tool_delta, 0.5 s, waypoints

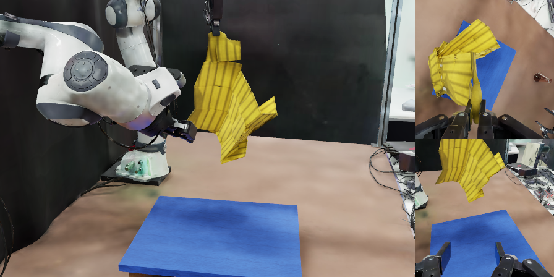R -66 312 963, 36 55 76, 90 1 -43, 62. L 22 122 1338, 10 93 -35, 25 -36 -90, 12. Camera 765, 0 31 95, 100 0 0

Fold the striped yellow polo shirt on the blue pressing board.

R500500500500500500499 L489498441495495490488
